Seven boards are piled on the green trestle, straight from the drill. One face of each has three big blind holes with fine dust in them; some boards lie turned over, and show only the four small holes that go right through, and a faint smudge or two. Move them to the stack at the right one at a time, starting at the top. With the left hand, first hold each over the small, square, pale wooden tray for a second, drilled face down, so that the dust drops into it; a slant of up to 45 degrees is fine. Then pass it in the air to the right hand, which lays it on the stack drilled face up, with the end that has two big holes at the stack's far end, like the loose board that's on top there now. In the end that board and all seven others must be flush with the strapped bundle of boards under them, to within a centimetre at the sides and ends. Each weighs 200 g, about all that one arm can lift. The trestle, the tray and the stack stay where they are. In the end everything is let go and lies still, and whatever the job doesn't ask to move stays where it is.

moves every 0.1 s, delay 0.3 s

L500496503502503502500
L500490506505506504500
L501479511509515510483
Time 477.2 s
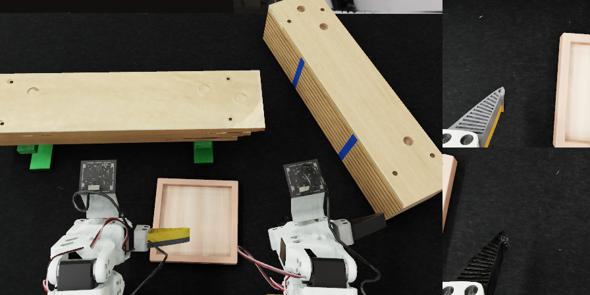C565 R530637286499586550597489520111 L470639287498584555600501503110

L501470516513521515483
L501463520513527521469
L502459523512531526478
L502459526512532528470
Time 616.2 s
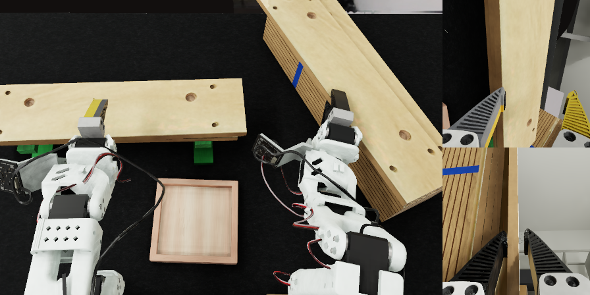C565 R543613324520510597508401508008 L467618311495562578496422562046

R500488502506500498493 L500503499
R500488502506500498493
R500489502506500498493
R500491502505500498493
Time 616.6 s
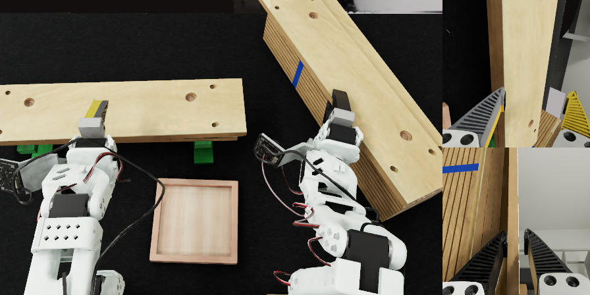C565 R543613324520510597508401508008 L467618311495563578496422563046

R500494501503500499493
R500497500
R499498500
hold
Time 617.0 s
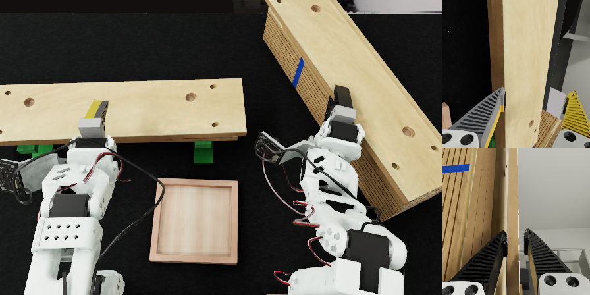C565 R544611324521506598506400505008 L467618311495563577496422563046

R500503500 L499515505497500500500
R500508500 L499528510493500499500
R500513500499500502493 L499530508494500499500
R501516500498500502493 L500526506
R500515499496500502493 L500526496494500499500
R500514499494500503493 L501526486489500499500
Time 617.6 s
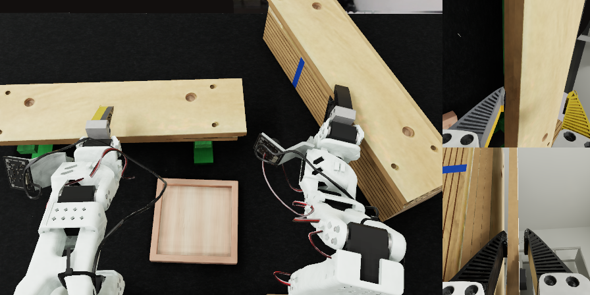C565 R544612324521504598506400503008 L467626314495569572495427569046

R500514499493500503515 L501524484489500499500
R500516499491500503515 L501528480486500499500
R500519499489500503534 L501524481487500499495
R500521500488500503526 L501521483488500499495
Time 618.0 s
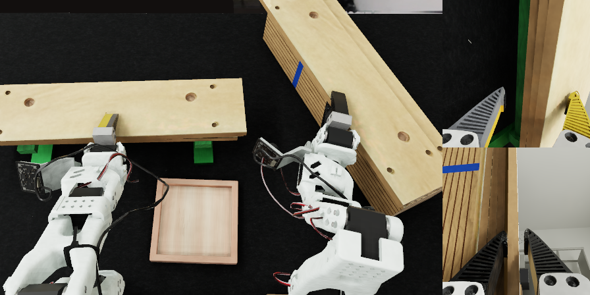C565 R544615324521505598506400504009 L466633314495570571495429570048

R500522500487500504533 L501521483488500499495
R500524498486500505522 L501520483488500499505
R500524497487500504520 L501520483488500499500
R499522496488500503511 L501519484488500499500
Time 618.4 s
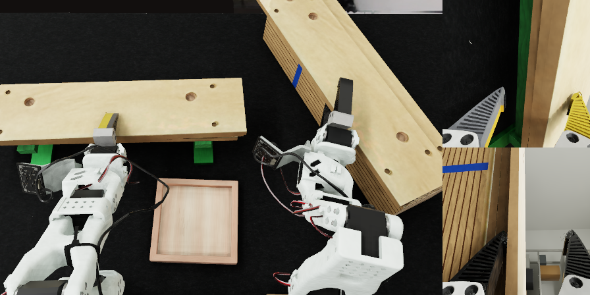C565 R544617325521510597507401509045 L466633314495569572495428569049

R497519496490499504506 L501514484493500499490
R495517497491499505500 L501509483498500500490
R489516498492497506500 L501507482500500500490
R484516498493495507500 L501507482500500500493
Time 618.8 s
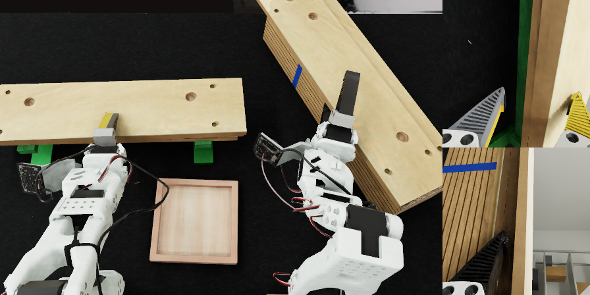C565 R544619326520515597508401513069 L466633314495569572495427569049

R481515498493494508500 L501501486504500500492
R475515499493492509500 L501494491508500500493
R480514500493496521490 L500487502516500501490
R487513500493500531490 L499482512524500501492
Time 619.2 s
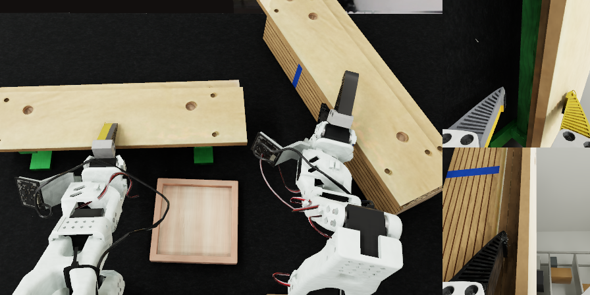C565 R542619326518516597512402514070 L467632311495564577495423563045

R491504503495503538478 L499479513524500501488
R491496505497504544483 L499476512521500501491
R491495504497505544475 L499480510515500501494
R491498502494505544483 L500486507509500501500
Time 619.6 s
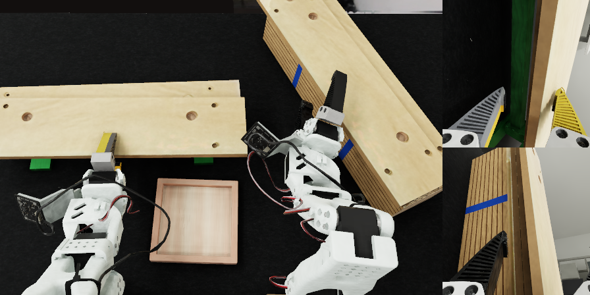C565 R537620328509520598544411514059 L467630310494549587496413548036

R491502499492506543485 L500486507508500500500
R490505497491507543493 L499487507508500500500
R492510495489506538500 L500486507508500501500
R493513494488506531500 L500486507508500500500
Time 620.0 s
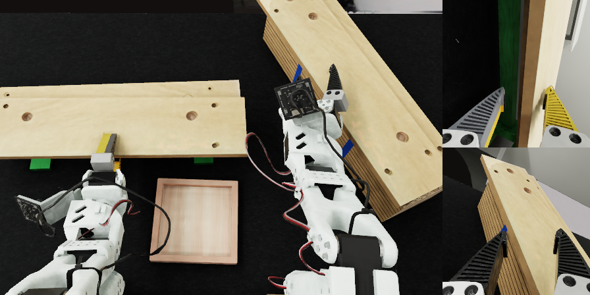C565 R534613330505521598590457505031 L467629310494542591497409542030

R494516494489504521500 L500488506507500500500
R494516494490502513500 L500492504505500500500
R495517495490500507500 L499494503504500500500
R495515496492499502500 L500495502
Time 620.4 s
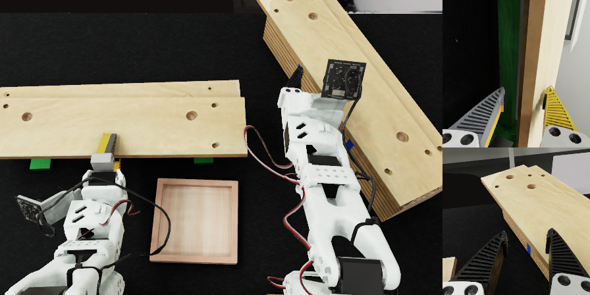C565 R532611330503527596600506495027 L467629310494541591496409541030

R495515496493499501500 L500497501
R495516496492499502500 L500498501
R495515496492499502500
R495516496492499501500
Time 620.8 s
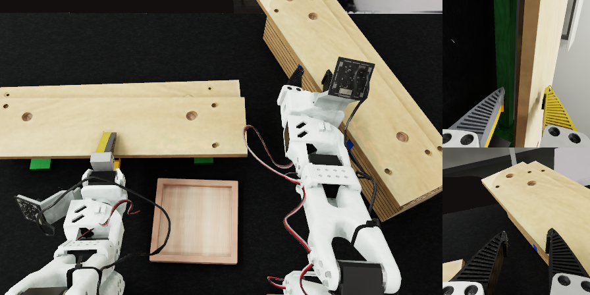C565 R532611330502528596599513494027 L467628311494540592496408539029

R497511497494499501500
R498508498496500501500
R499505498
R500503499
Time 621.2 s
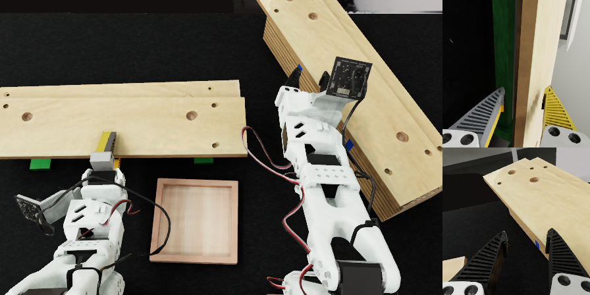C565 R531612329501530595599514494027 L467628311494539592496408539029

R500502500
hold
hold
hold
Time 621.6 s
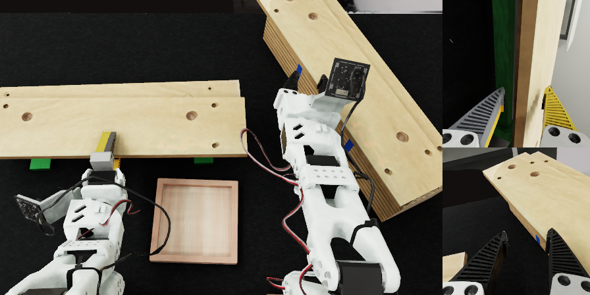C565 R531613329501532595599515494027 L467628311494539592496408539029

hold
L500495499500500500493
L499489497501500500493
L499489500508500501487
L499492504515500501490
L500499502508500501480
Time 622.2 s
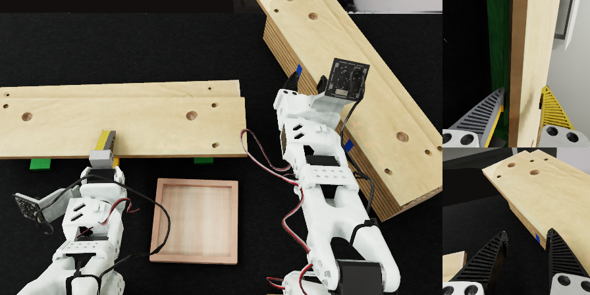C565 R531614329501533594599515494027 L467625311494538592496407537025

L500501500501500500484
L499499500501500500490
L499500500500500500490
L500499500501500500490
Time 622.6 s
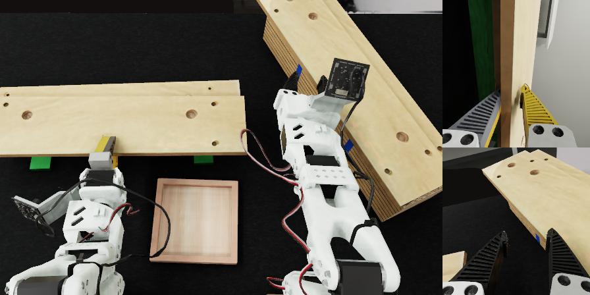C565 R531614329501533594599515494027 L466624312494527596497404527010

L500495501
L500491502502500501490
L500488502504500501491
L500488501504500500491
